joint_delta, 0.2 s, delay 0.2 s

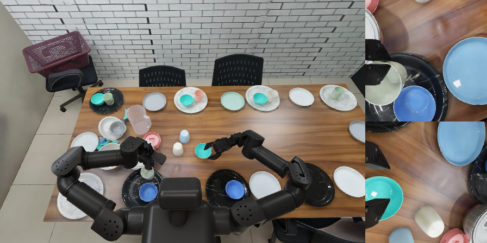R joints -83 -73 95 -111 -23 2 60, 416 -178 122, 1 52 -86, 90 38 23, 52. L joints -115 58 -114 -140 18 50 -73, 320 175 157, -1 0 -100, -88 48 1, 5. Camera -89 -24 1273, 55 0 -84, -1 -100 -1

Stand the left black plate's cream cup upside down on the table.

R495498497495503504500536 L497501502500501499498495
